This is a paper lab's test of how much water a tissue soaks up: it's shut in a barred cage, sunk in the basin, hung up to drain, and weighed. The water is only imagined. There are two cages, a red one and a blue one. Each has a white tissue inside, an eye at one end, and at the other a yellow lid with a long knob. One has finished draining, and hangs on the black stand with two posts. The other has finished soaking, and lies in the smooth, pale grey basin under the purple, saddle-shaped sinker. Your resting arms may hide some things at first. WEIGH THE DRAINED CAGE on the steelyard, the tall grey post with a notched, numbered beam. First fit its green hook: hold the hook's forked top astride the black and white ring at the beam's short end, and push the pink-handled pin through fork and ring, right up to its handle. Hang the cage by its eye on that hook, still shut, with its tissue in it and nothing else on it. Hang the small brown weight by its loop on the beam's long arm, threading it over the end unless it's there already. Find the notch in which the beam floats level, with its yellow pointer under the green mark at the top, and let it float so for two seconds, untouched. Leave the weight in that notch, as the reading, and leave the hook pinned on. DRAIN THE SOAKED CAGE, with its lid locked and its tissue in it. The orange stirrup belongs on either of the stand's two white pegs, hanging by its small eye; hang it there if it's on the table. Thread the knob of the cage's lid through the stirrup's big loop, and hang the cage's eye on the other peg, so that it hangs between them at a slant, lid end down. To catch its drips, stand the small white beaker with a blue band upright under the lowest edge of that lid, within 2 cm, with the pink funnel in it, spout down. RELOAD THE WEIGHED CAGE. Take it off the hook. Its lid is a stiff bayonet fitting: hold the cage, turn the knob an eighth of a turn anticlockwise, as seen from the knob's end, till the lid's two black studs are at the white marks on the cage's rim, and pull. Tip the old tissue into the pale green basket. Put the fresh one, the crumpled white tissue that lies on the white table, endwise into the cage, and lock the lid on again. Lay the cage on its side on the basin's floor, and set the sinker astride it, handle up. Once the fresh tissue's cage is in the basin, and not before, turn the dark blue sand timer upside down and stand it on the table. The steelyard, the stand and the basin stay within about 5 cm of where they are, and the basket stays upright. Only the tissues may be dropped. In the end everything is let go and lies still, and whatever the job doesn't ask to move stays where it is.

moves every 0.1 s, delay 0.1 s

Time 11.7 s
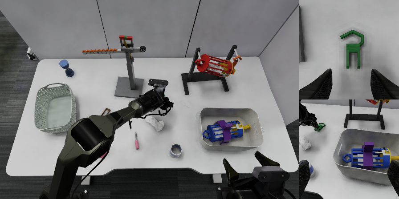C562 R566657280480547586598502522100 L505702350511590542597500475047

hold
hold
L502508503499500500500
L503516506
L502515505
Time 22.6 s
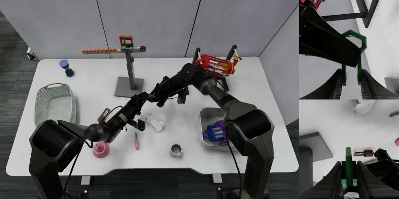C562 R497685345438579499479482404017 L493682348559521578481597488022

R500500500500500500483
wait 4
L501500500500501500516
L501500500500500500516
L501500500500500500512
L501500500
hold
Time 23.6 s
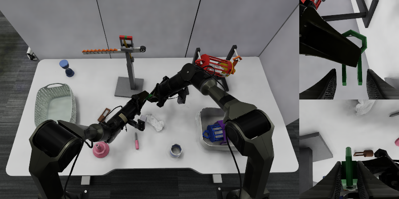C562 R497685345438579499479482404017 L493682348559521578481597488037

hold
L492497490
L483495479
L481494479493498496500
L484494485487496493500
R496501509506503500490 L490497494481494490500
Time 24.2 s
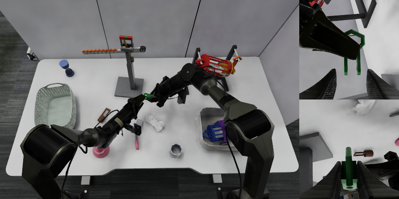C562 R497685345438579499479482404017 L488679342559522578485597484037

R492503519513506500490 L493502499478493490500
R490503527519508500490 L495505501477493489500
R490500531523509500490 L497502504478493489500
R493495532524509499490 L497499505479493488500
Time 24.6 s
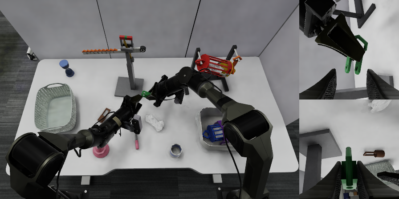C562 R494688352439578515472497404017 L487680341556534575498592460037

R495491531524509499490 L498499505479493489500
R497485530525509499490 L498500505479493489500
R499483529526509499490 L498500504478493489500
R502480527526510498490 L498502502479492490500
